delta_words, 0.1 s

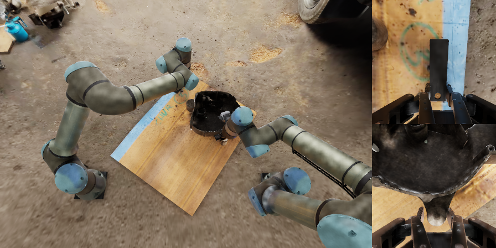R 211 1004 367, -4 100 8, 94 1 35, 46. L 1 1058 748, 0 100 0, -83 0 56, 31. Camera 1117, 1 91 41, 100 -1 0

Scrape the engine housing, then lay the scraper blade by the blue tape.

R down 2 away 1 tipaway 1 close 34 L right 2 down 3 tipaway 0 close 30
